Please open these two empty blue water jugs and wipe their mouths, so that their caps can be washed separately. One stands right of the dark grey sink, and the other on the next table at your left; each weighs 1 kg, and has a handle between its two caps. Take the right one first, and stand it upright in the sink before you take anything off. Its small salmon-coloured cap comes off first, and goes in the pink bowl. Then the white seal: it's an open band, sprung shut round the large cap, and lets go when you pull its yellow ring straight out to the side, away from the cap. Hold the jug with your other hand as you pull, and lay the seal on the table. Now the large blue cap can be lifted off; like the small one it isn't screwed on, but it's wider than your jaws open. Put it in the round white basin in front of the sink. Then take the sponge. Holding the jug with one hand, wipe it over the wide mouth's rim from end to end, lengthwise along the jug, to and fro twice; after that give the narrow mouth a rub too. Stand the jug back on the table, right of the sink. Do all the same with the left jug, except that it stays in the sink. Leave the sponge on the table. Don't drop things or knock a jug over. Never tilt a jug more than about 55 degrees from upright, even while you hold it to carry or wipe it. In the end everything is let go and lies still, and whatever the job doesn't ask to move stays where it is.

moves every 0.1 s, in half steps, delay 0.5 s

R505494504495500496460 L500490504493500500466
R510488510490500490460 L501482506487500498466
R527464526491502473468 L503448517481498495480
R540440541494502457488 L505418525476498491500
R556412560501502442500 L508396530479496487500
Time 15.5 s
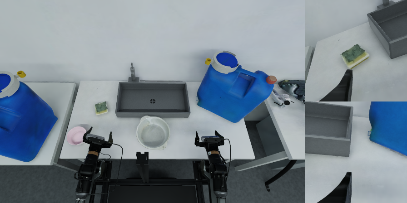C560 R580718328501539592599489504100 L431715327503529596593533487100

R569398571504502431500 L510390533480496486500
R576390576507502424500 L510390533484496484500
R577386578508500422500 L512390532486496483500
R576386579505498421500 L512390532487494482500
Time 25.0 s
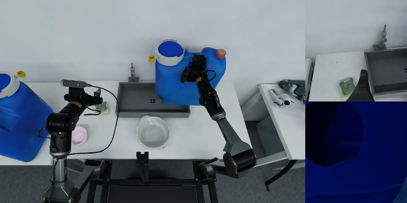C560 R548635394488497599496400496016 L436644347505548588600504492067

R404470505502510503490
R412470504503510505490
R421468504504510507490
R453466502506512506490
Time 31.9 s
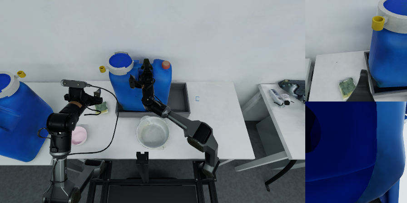C560 R493653396492496600501400496054 L436644347505548588600504492067

R490514499
R493508500
R495504499
hold
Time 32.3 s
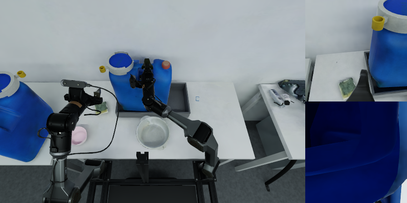C560 R493653397492496600500400496054 L436644347505548588600504492067

hold
hold
hold
R501498490
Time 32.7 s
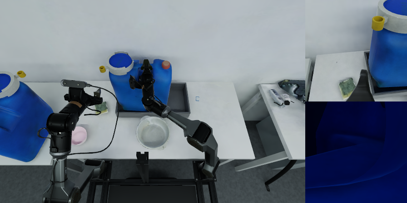C560 R492655397491498600500400498054 L436644347505548588600504492067

R501498478
R502498460499502498500
R505490444
R508484430
R511486424
R512490410501504502500 L509500504500504500500
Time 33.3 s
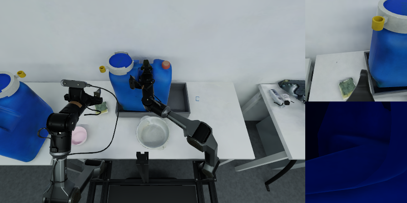C560 R492656397491499600500400499054 L436644347505548588600504492067

R513494395501502502500 L520500507500508500500
R527524403495498491500 L546498520497518499500
R541552419492492482500 L570494529497526499500
R549570449489490476500 L595492540498534501500
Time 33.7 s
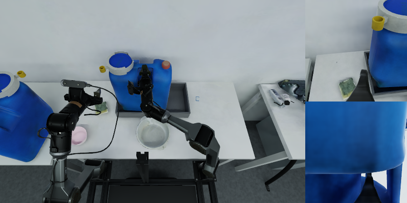C560 R490657388490500600499400500054 L436644347505548588600504492067

R550572471487492477500 L614492545499538498500
R537552483490492483500 L620490548500536500500
R527534491493494488500 L622486552502534499500
R520514498497498495500 L622482552503530498500
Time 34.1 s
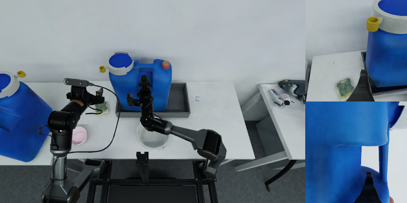C560 R491659372487502599495400501054 L439644349510549587599504487067

R514500501 L622486554505528497500
R511494503 L621480550507526496500
R511492503 L620480551509524495500
R509494504 L621480550509522495500
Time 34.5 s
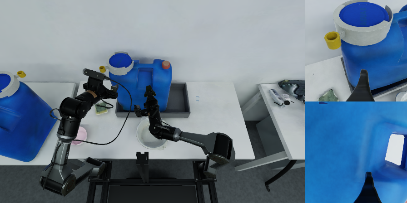C560 R497671366483511598483402508054 L457644357527552581594503466067

R511494503 L621480550510520494500
R508494502 L614480545512518493500
R505496501 L605480541512514493500
L577482529510510494500
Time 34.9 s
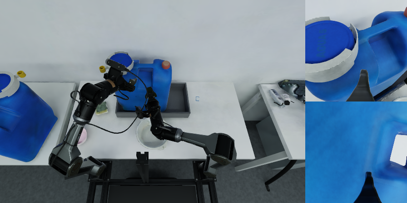C560 R498673366482512598481402509054 L477643366540552575587502452067

L555482519509508495500
L527484507507504496500
L514484501507502496500
L508486498505500497500
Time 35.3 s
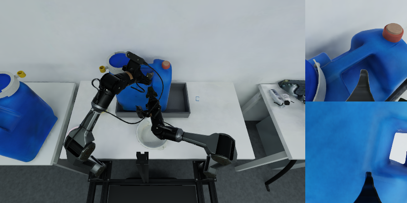C560 R499672366482512598482402509054 L496643375549549572582502442067

L505486497505500497500
L505488497
L503488498
L502490496
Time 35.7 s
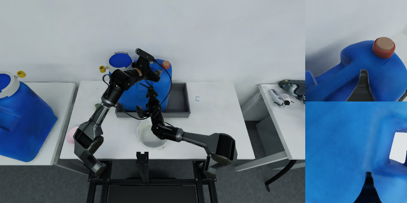C560 R500672366483512598482402509054 L505642379553547571580502439067

L501492497
L499494498
L499496498
L499496498
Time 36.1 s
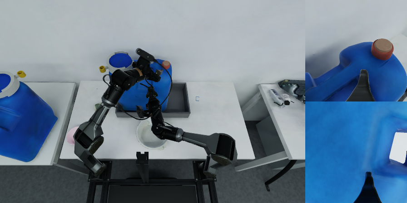C560 R500672366483512598482402509054 L505642379553546571579502439067

L499496498
hold
hold
hold
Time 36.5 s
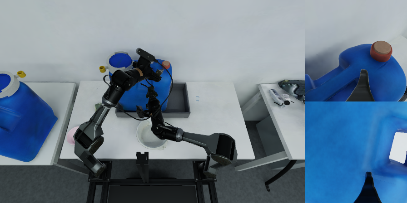C560 R500672366483512598482402509054 L506641379554545572579502439067

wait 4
L506506506
L512510514
L528520532
L543534551497502499500
L556548565
L560554567
L552546558497502499500
L543538547
L533530534
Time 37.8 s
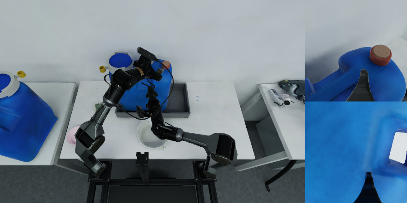C560 R500672366483512598482402509054 L508640381554543572579502439067

L527522526
L518518515
L511518507
L508520502
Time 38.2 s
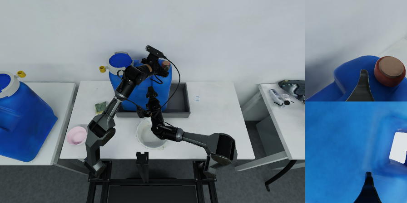C560 R500672366483512598482402509054 L516647391554544572579502439067

L507518500
L505518501
L505518501
L505518501496502500463
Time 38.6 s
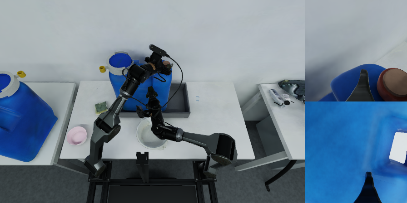C560 R500672366483512598482402509054 L519649395554542572579502439067

L503512501498500501463
L501508502498500501477
L498502501500500500489
L498502501500500500489
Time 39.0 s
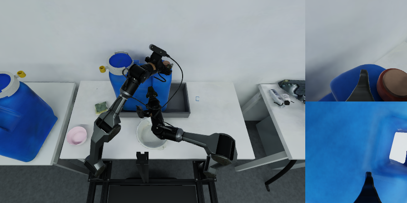C560 R500672366483512598482402509054 L519649395555543572579502439067

L498502501500500500489
hold
hold
L498494501502500499490
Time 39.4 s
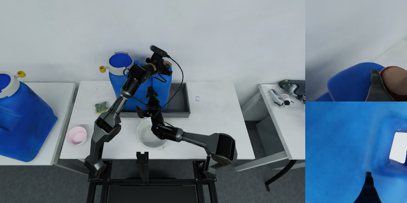C560 R500672366483512598482402509054 L520650395555544571579501439043

L500486500503500498490
L499466498509500495490
L499448498516500491490
L497446499516500491490
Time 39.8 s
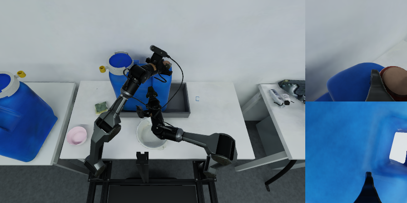C560 R500672366483512598482402509054 L520650395555544571579501439043

L497448499517500493490
L497448499517500493490
L497456499513500495490
L499460498512500493490
L497466499510500494490
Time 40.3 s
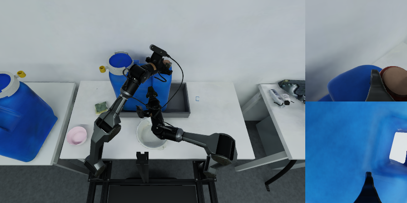C560 R500672366483512598482402509054 L520649395556542572579501439043

L498478501508500498490
L497480499506500499490
L497482499506498499490
L500488500
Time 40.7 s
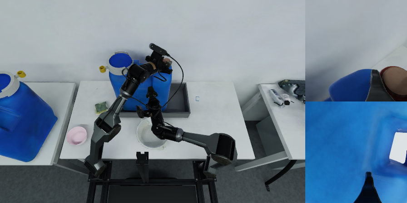C560 R500672366483512598482402509054 L520646395556539573579501438043

L500494500
L502496499
hold
hold
